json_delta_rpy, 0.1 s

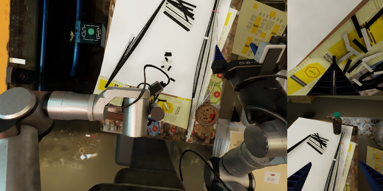R 443 -211 215, 81 13 -57, 16 -99 0, 103. L 227 69 15, 0 -1 -100, -76 -65 1, 5. Camera 312 51 700, -9 -1 -100, 10 -99 0

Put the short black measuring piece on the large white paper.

{"left": {"grip": 0.01}}
